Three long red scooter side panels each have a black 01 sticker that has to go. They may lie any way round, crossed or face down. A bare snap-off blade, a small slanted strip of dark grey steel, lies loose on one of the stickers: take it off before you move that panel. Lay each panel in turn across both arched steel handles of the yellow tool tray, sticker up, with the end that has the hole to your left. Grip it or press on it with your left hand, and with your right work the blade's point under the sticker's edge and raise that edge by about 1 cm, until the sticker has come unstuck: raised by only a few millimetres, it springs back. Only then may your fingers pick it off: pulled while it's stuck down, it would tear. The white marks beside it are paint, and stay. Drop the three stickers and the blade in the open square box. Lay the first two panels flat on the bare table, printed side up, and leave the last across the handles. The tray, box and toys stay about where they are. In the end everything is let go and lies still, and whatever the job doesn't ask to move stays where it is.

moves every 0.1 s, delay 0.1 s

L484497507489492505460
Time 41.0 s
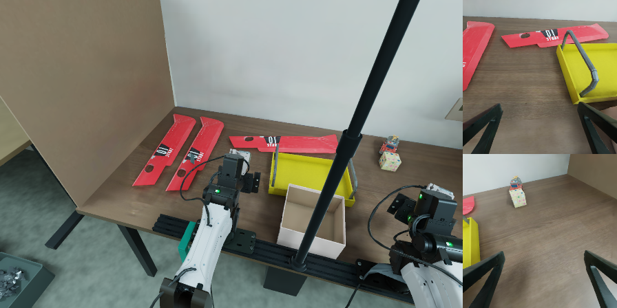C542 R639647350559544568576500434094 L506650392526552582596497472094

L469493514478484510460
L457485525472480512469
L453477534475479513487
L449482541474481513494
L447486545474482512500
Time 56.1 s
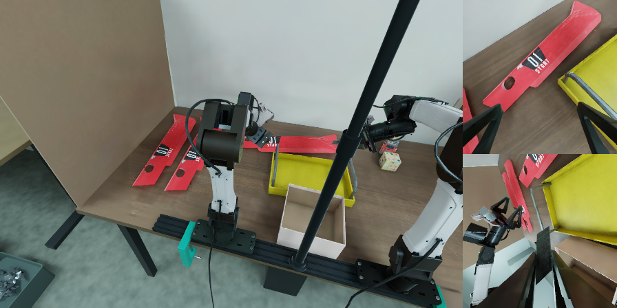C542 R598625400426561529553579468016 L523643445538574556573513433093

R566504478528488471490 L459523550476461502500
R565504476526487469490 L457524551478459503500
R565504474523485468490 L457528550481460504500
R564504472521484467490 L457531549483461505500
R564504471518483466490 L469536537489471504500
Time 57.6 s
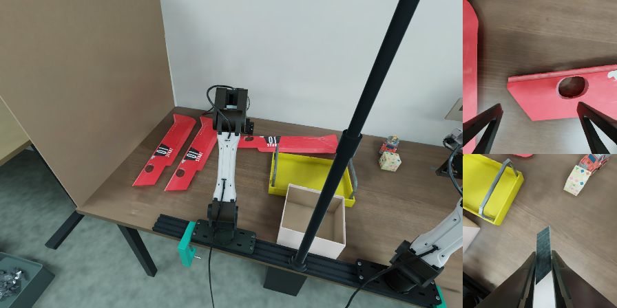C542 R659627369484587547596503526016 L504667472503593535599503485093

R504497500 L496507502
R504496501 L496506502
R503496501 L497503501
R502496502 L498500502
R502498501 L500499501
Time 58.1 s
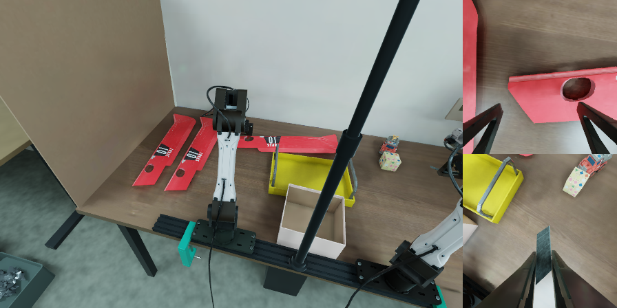C542 R659626369485587548596501529016 L503669472502594535599503487093

hold
hold
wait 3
L499507503499499500500
L497513507
L497518508
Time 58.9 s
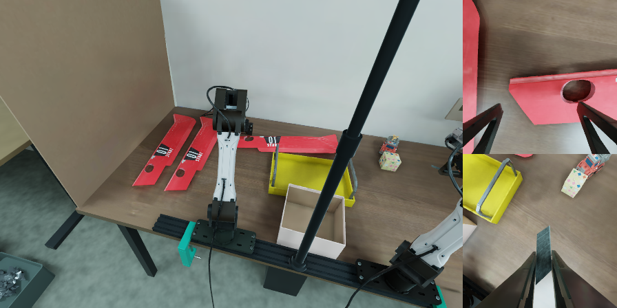C542 R660626369486587548596500529016 L503670474502594535599503488093

L498519507
L500517507
L501515508
L500511505
L500507501
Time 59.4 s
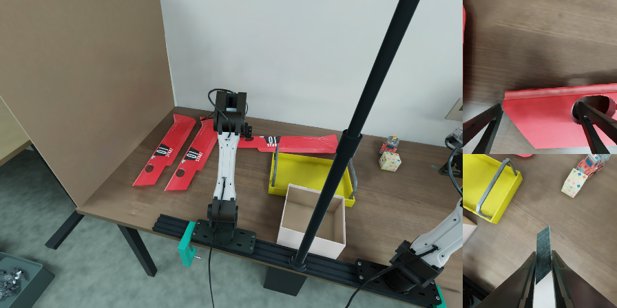C542 R660626369486587548596500529016 L503677477502594535599503488093

L500505499
L500504499
L500504499
L500504499
L500504499
L500504498
L500503498
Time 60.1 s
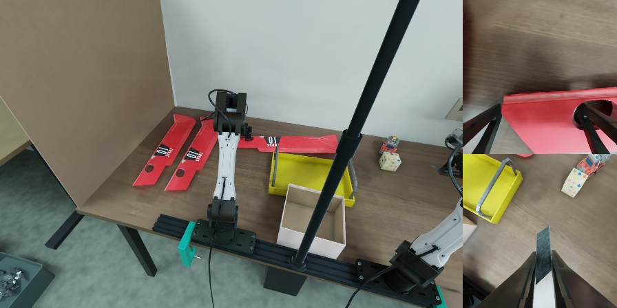C542 R660626369486587548596500529016 L503677477502593535599503489093

L500503498
L500503498
L500503498
L500503498
L500503498
L500503498
L500503498
L500503498
L500502498
L500503498
L500502498
L500502498
L500502498
L500502498
L500502498
L500502498
L500502498499499500460
L500502498499499500460
L497502499499499501460
L498502499499499501460
L498502499499499501460
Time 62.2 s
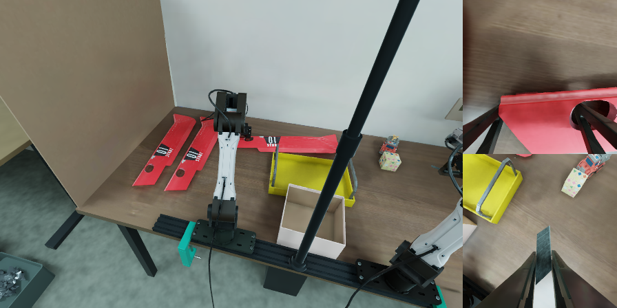C542 R660626369486587548596500528016 L503678477503593535599502488086

L498502499
L498501500
L498502500
L498502500
L498501500
L498502499
L498502500
L498502499
L498483502504499500490
L499464505508499499490
L499447506511500498490
L499429509515500497490
L500411515519500496490
L503398519523501494490
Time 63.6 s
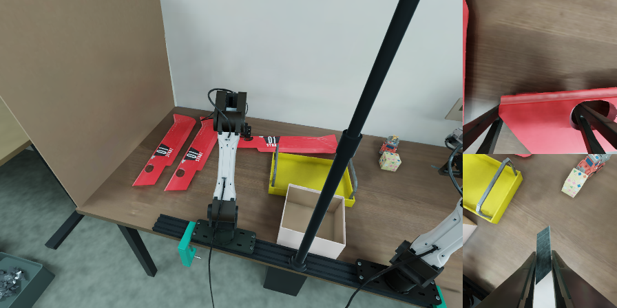C542 R660626369486587548596500529016 L502674476500593536599504490086

L510397506520502492490
L516400491515504490490
L523414469507506490490
L529427456502508489490
L532438447498509490490
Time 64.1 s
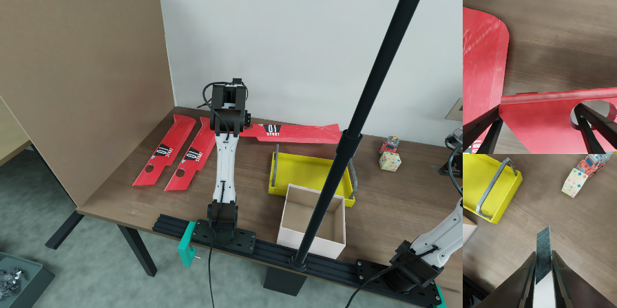C542 R660626369486587548596500529016 L500652467498592538599506490086

L537444445498511490490
R493482509503499495490 L538449444498512491490
R486464518506497489490 L535453443498512491490
R471456525507492487490 L533462445498512492490
R459456525507488487490 L531471447498512493490
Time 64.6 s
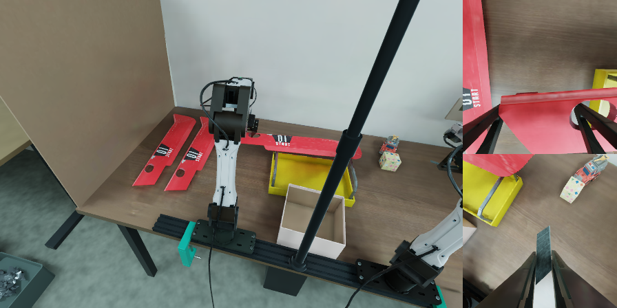C542 R656618374489585552594492533016 L507646441499598519597505478086

R450472521503485490490 L527489465502509493490
R447486518500484493490 L521505483505506493490
R445501516497482495490 L516500497507503493490
R446508514495482496490 L512490498506503494490
R446515512494481497490 L509482502507503496490
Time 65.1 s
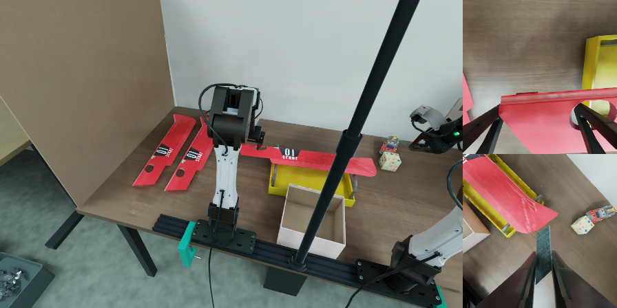C542 R635612383481584550582486556016 L512652432502599513596501473086

R446521512493481498490 L509480503508503496490
R447528512492481498490 L509480503508503496490
R447532513492481497490 L509480503508503496490
R448533512492481496490 L508481502507502497490
R448533512492481496490 L507484502505502496490
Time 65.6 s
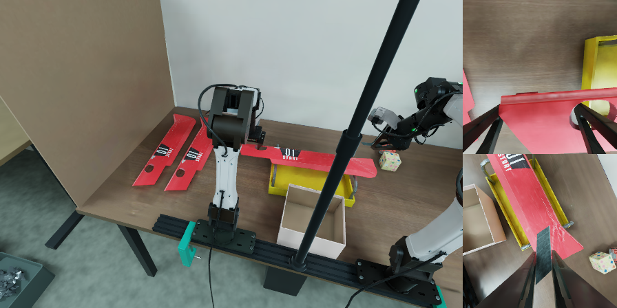C542 R611618390467587536560489580016 L512651432502599516596503471086

R467525507494489496490 L507489502503501495490
R486515503497495496490 L506494502501500495490
R499505501500500496490 L506496501501499496490
R501503501501501497490 L505496502501499496490
R500503501 L503497502
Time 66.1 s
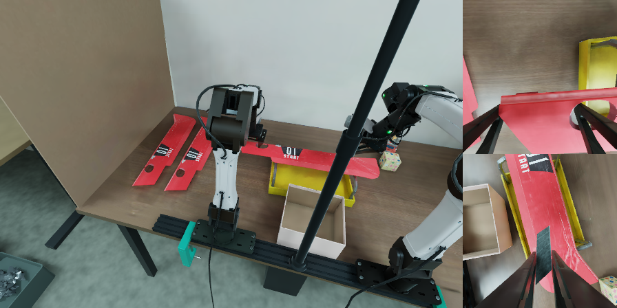C542 R601625392464590526548494587016 L514648432504598520595502469086

R500503500 L502498501
R500504498
R500504498
R500502498 L499499501
hold
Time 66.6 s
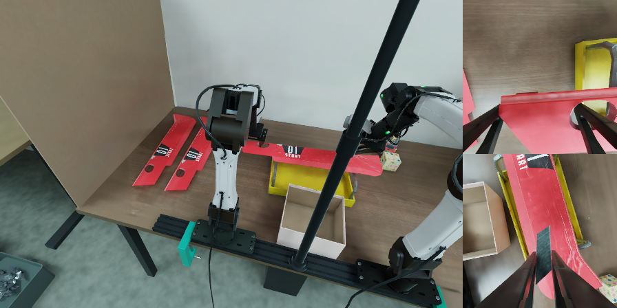C542 R601626393466590527549493587016 L514648432506598519595500470086

hold
R500498499
R500498499
hold
hold
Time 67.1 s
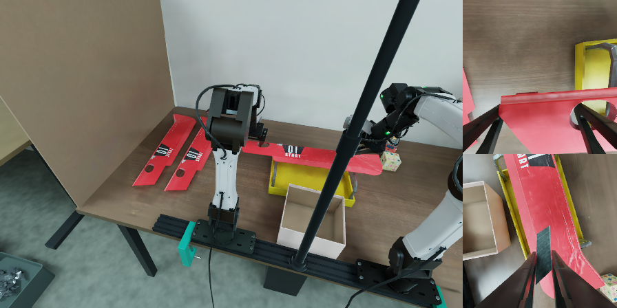C542 R601626392466590527549492587016 L514648432506598520595500470086

hold
hold
L499508501500501504490
L499516502501501507490
R490509505 L498522500500501507490
R481518510 L497528494497500507490
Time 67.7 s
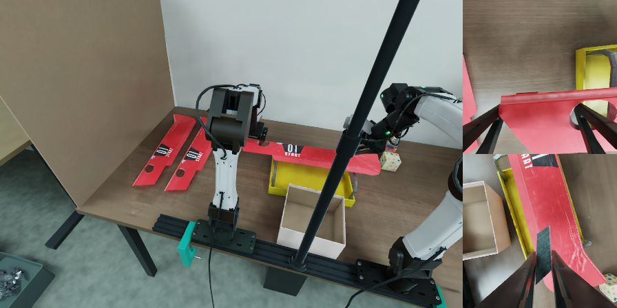C542 R600626393466590528549492587016 L515648434505597524595503470086

R474525510 L496524492495500505490
R474530510496501500490 L496519493495500504490
R476533511495502499490 L497516494495500503490
R478534511494503499490 L498516494495500503490
R483529509494503499490 L498516494495500503490
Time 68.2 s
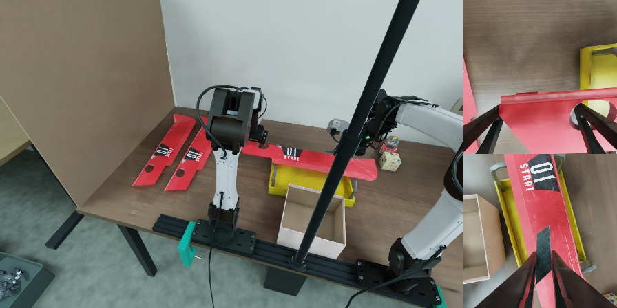C542 R589633398465589530546489588016 L515650434503597525595505470086

R487525508495503499490 L498516494495500503490
R489522508496503499490 L497515495496500503490
R489521507496503499490 L497513495497500504490
R493518504495502498490 L496508497498501504490
R498515502496502498490 L495505498499501505490
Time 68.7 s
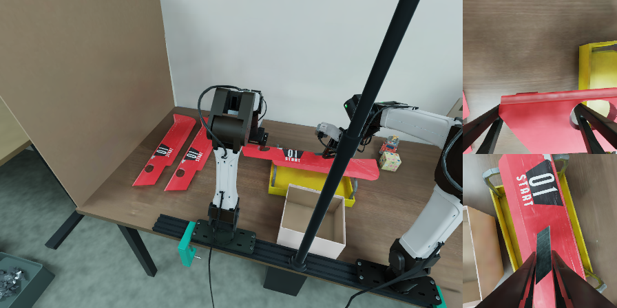C542 R582640401465589529547490588016 L516653432504598521596502471086

R501511502497502498490 L494503499500501505490
R501509502497502499490 L493502500500501505490
R501509501497501499490 L493502500500501505490
R501509501497501499490 L494502500500501505490
R501507501 L494502500500501504490
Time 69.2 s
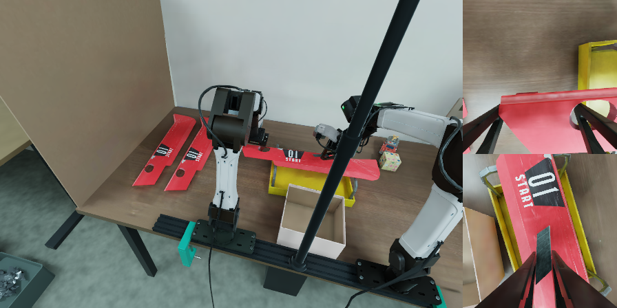C542 R583641402466590528548491587016 L516654432504598521596502471086

R500504501 L494502500500501504490
L494502500500501504490
L494502500500501504490
L494502500500501504490
L494502500500501504490
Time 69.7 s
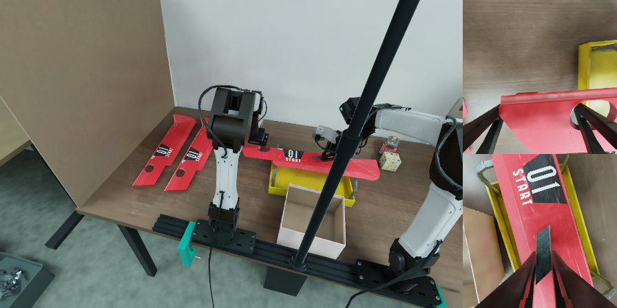C542 R583643402467590527548492587016 L516654432504598521596502471086

L494502500500501504490
L494502501500501504490
L495502501500501504490
L495502501501501504490
L495502501501501504490
L494502500500501504490
L494502500500501504490
L494503500500501504490
L495505501500501504490
L494505500500501504490
L494505500500501504490
L494505500500501504490
L494505500500501504490
L494505499500501504490
L494505499500501504490
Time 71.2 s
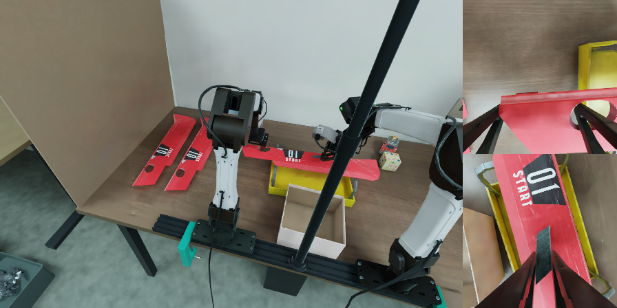C542 R583642402467590527548492587016 L516654433504598521595502470086

L494505498499501504490
L494505498499501504490
R496505502503500499490 L494505499499501504490
R491509504505501499490 L494505499499501504490
R490512504504502499490 L494504499500501504490
R493516498500502498490 L494504499500501504490
R496515499 L494505498499501504490
R496517500 L494505499499501504490
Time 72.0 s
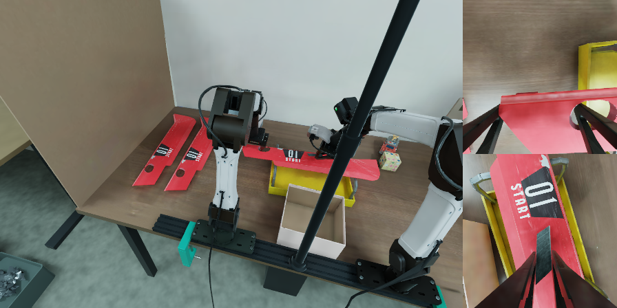C542 R578643405467588533548486587016 L516654433504598521595502470086

R499516498498502499490 L494505499499501504490
R501513496 L494504499500501504490
R502511495 L494504499500501504490
R502510495 L494505499499501504490
R502509495 L494505499499501504490
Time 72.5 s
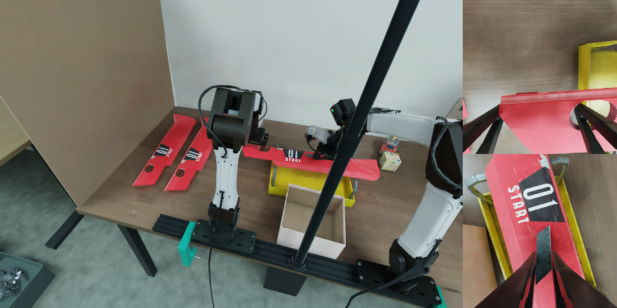C542 R577645406467589533549486586016 L516654433504598521595502470086

R502509495 L494505499499501504490
R502507496 L494504499500501504490
R501503498 L494504499500501504490
R501503498 L494505498499501504490
R497502500 L494505499499501504490
R493501503 L494505499499501504490
R489501505 L494505499500501504490
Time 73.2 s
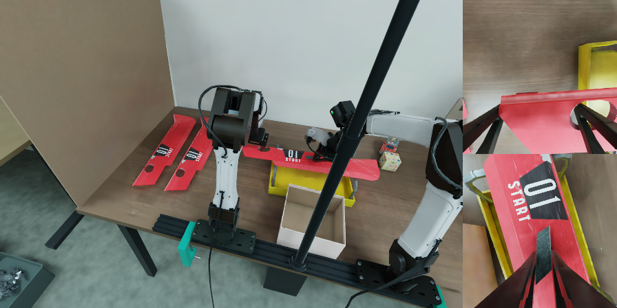C542 R577646405468589533549486586016 L516654433504598521595502470086

R486500507 L494505499500501504490
R484499509 L494505498499501504490
R485498511 L494505498499501504490
R487498509 L494504499500501504490
R489498508 L494505499500501504490
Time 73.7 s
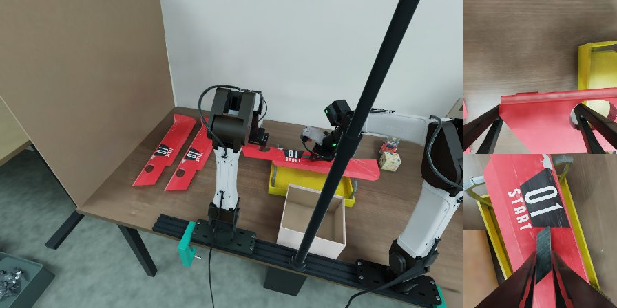C542 R574646406470590532550486585016 L516654433504598521595502470086

R490498506 L494505498499501504490
R490499506 L494505498499501504490
R490499506 L494505499499501504490
R490498506 L494505499500501504490
R490499506 L494504499500501504490
R490499506 L494505498499501504490
R493497504 L494505499499501504490
R496495502 L494505499499501504490
R496495502500498502490 L494504499500501504490
R496495502500498502490 L494504499500501504490
R496495502501498502490 L494505499499501504490
R495495502501498502490 L494505498499501504490
R496495502500498502490 L494505499499501504490
R496495502501498502490 L494504499500501504490
R496495502501498502490 L494505499500501504490
R496495502 L494505499499501504490
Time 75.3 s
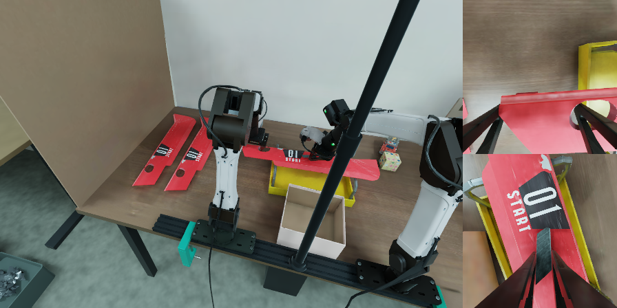C542 R574646407471590532551486585016 L516654433504598521595502470086

R496496502 L494505498499501504490
R496496502 L494505499499501504490
R496496502 L494505499500501504490
R499497502 L494504499500501504490
L494505498499501504490
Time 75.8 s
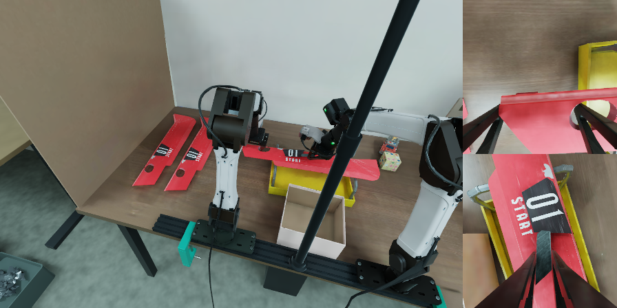C542 R572645407467589532549488586016 L516654433504598521595502470086

R503501501 L494505499499501504490
R503501501 L494505499499501504490
R503501501 L494505499500501504490
R503501501 L494505499500501504490
R503501501 L494505498499501504490
R503501501 L494505498499501504490
R503501501 L494505499499501504490
R502501500 L494505499500501504490
L494505499500501504490
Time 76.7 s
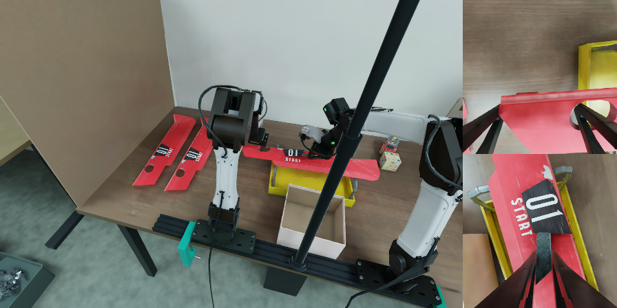C542 R573645407468589532549487586016 L516654433504598521595502470086

L494505498499501504490
L494505498499501504490
L494505499499501504490
R508501495 L494505499500501504514
R515501490 L494505499500501504509
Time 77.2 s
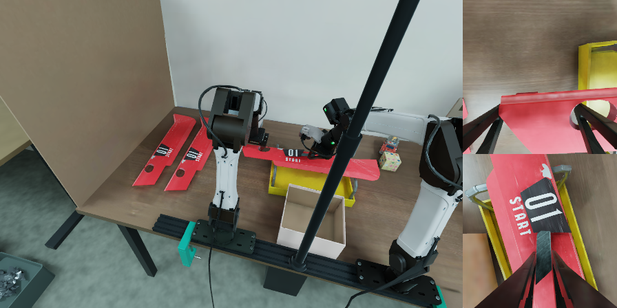C542 R573645407468589532549486586016 L516654433504598521595502470086

R522498485 L494496499502501503508
R527493481 L499487498502498497500
R531488477 L501474497505497493500
R531484475 L504461498509496490500
R541480475497503503490 L509446498513498486500
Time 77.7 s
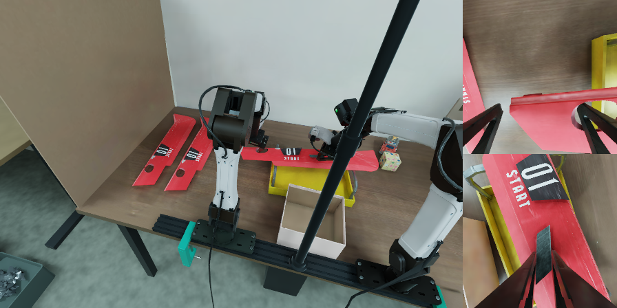C542 R583642402471590533551485585016 L512651432492596525593517466093

R551480475497507505490 L514438498516499482500
R559482475496511506490 L531448496509513481500
R559484474496512507490 L546462494500527482500
R558486473497513507490 L558473495495537482500
R556485473498514507490 L567475497494543480500
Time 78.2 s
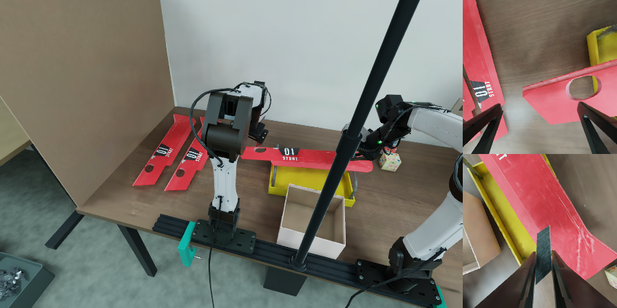C542 R609635394474591533567492574016 L514639430493595530583522449093

R555486471499515507490 L570477494493545479500
R554486471501515507490 L571476493493546478500
R554486470502516507490 L571474492493547476500
R553486469502516507490 L571474490493546474500
R552484469504517506490 L571473489493546472500
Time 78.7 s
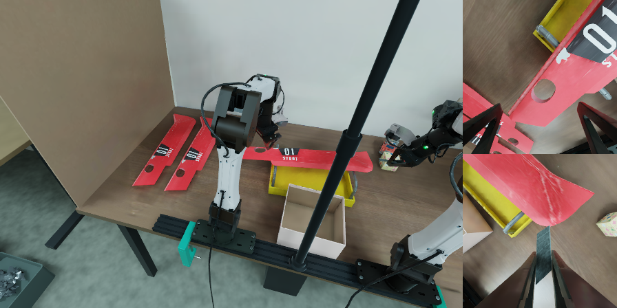C542 R634632384478590537584498555016 L530640428504599516544512411093

R553482471506517504490 L572472486493546471500
R552481471507517504490 L573476485494544470500
R552481471507517503490 L573479484494542469500
R532486482506510503490 L563489485494527472500
R512493494504503503490 L553497488495514474500
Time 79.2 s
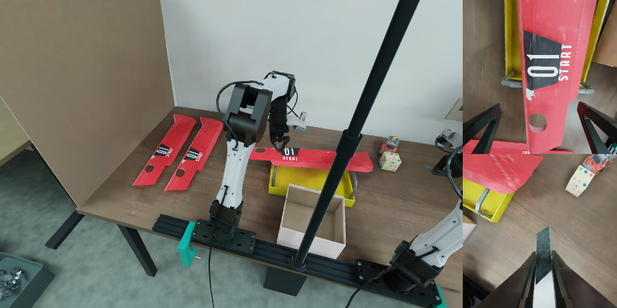C542 R659627370488588545596498528016 L548641424515599499486501401093

R498497501503498504490 L542495490495503476500
R495496502503498504490 L535495487492498478500
R495496502503499503490 L531489487491496479500
R496496502503499503490 L530484488491496479500
R497497501502499502490 L529482489492495480500
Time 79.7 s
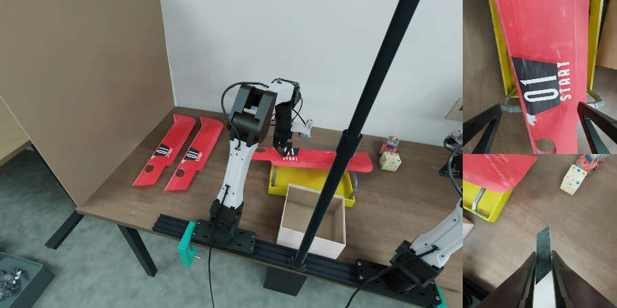C542 R660626369487587547596499528016 L553646424519598498475503403093

R499498500 L529481490492495480500
R500499500 L528481490492495480500
L528481490492495480500
L527482490492495480500
L524482490492496482500
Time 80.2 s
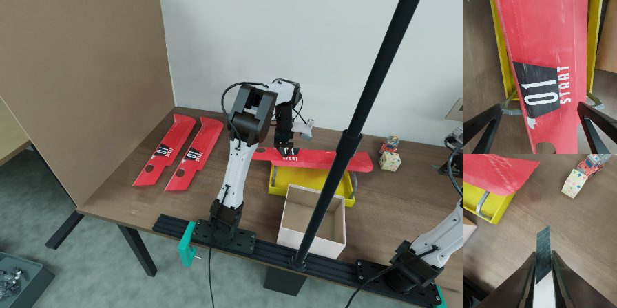C542 R660626369486586548596500529016 L555646423522598498476503403093

L521483490493497484500
L518484491494499486500
L516485492496500488500
L513486494497501490500
L510488495498501492500
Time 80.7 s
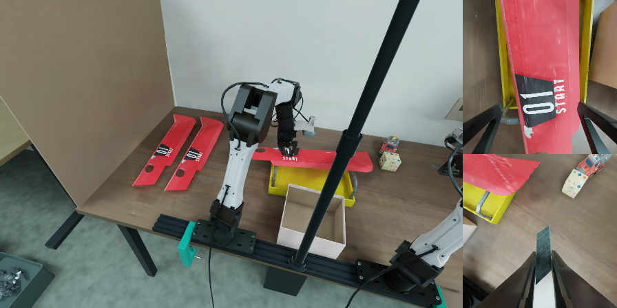C542 R660626369486586548596500529016 L559643422531595494479500402093

L508492497498501494500
L505496499499501496500
L502498500
hold
hold
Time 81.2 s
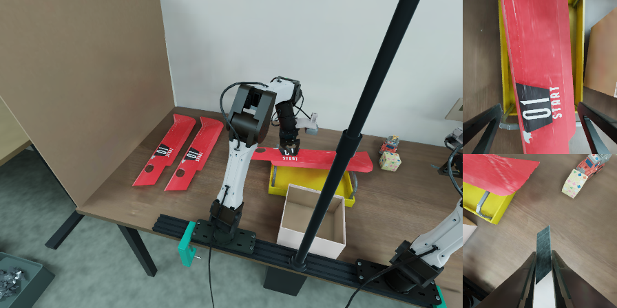C542 R660626369486586548596500529016 L561641421536593492479499402093

hold
hold
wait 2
L496507503500495500500
L493514505500490499500
L494519501498490499500
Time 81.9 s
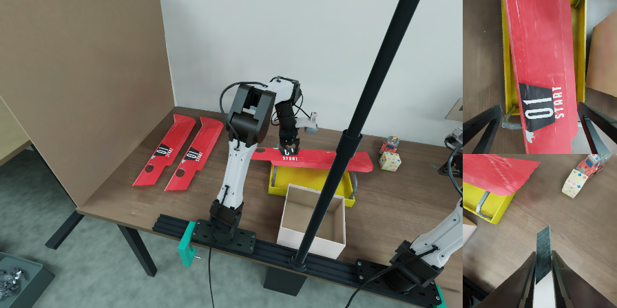C542 R660626369486586548596500529016 L561641422538592495480502402093

L495523494495492501500
L500523492495495501500
L501523491495496502500
L501518491495497502500
L500515491495498502500
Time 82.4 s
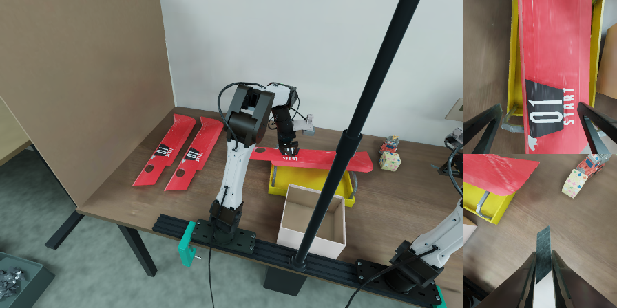C542 R660626369486586548596500529016 L560646424540592498487504401093

L499513492495499502500
L499513492496499502500
L499513492496499502500
L499514491496499502500
L500511493496499501500
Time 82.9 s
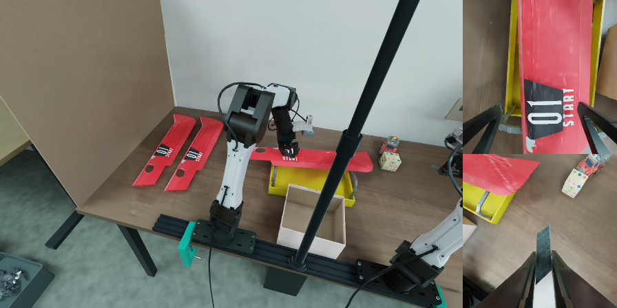C542 R660626369486586548596500529016 L560647424539592498488502401093

L501507495
L502505497
L502504497
L501504498
L501503499
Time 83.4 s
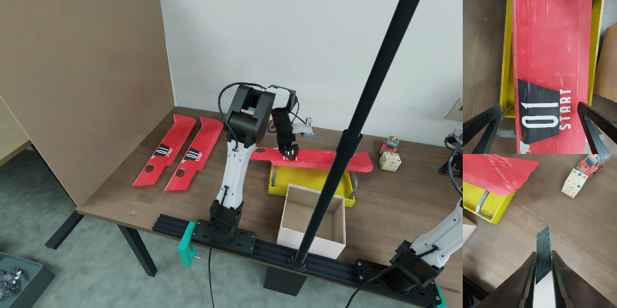C542 R660626369486587548596500529016 L560648422539592496489500401093

L500503500
L500503500
L500503500
L500502500
L500502500
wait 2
L500500500500500500460
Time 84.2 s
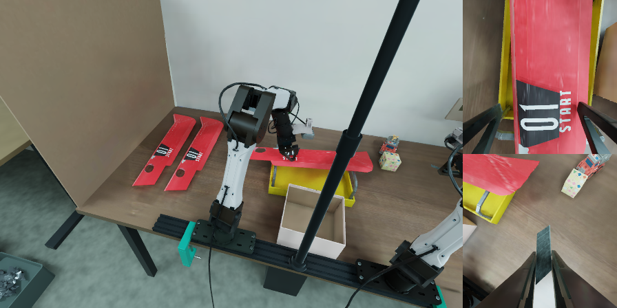C542 R660626369486587548596500529016 L560649422539592495489499401093

L500500500500500500460
L500500500500500500463
L499500500500500501481
L498501499500500501488
L498501499500501501488
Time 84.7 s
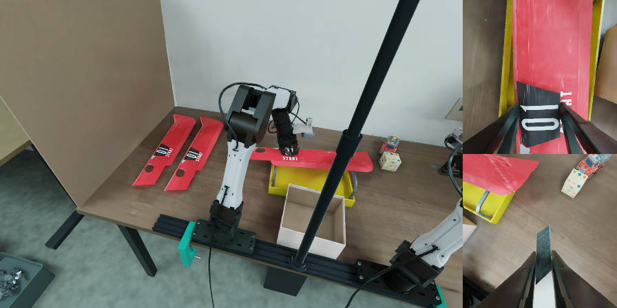C542 R660626369486587548596500529016 L560649423540592496489500401048

L498501499500501501488
L498501499
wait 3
L499487500504500499490
L499474500507500497490
L500462493510502496490
L502451486513504496490
L506453467513509500490
L510464452511513504490
L510479442508516509490
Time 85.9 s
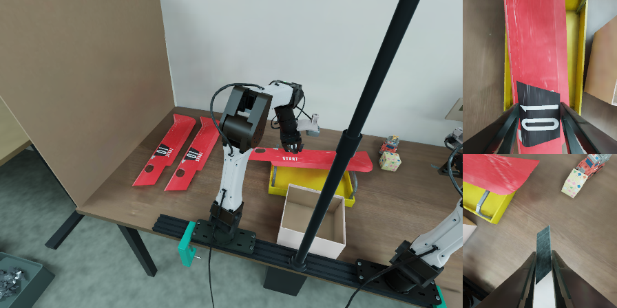C542 R660626369486587548596500529016 L563637411538592500479509403048

L508486443507516511490
L505494445507517511490
L504498446507518511490
L502501445507519511490
L502502446508520511490
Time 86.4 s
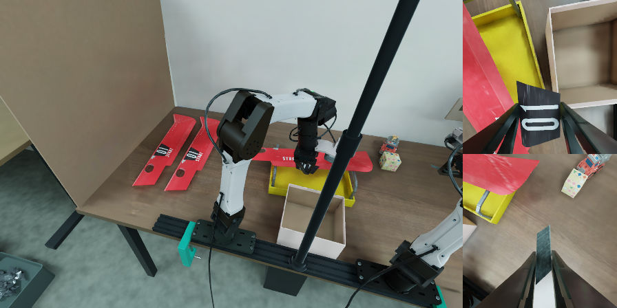C542 R660626369486587548596500529016 L567639386521598494452505412048

L501503447509521510490
L501504447509522509490
L500513456508518507490
L500523466507514505490
L499535484506506502490
